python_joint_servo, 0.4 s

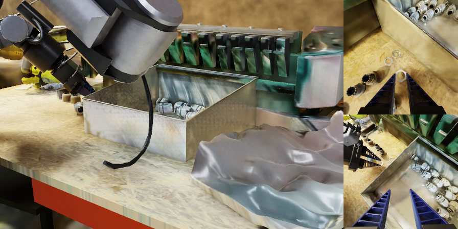R joints -20 -49 3 -134 -61 86 -88, 378 -166 176, 46 44 -77, 70 -72 1, 44. L joints -17 19 -26 -111 27 62 99, 406 -3 44, 51 -54 -67, -73 -69 0, 26. Camera -369 -795 344, 78 55 -30, 58 -82 0
right.servo_j([-0.355, -0.852, 0.047, -2.335, -1.063, 1.499, -1.541])
right.gripper.move(0.044)
left.servo_j([-0.298, 0.323, -0.451, -1.940, 0.465, 1.087, 1.730])
left.gripper.move(0.026)

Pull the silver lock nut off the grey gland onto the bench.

right.servo_j([-0.293, -0.879, -0.035, -2.313, -1.104, 1.472, -1.587])
right.gripper.move(0.045)
left.servo_j([-0.324, 0.330, -0.527, -1.811, 0.449, 0.957, 1.713])
left.gripper.move(0.021)
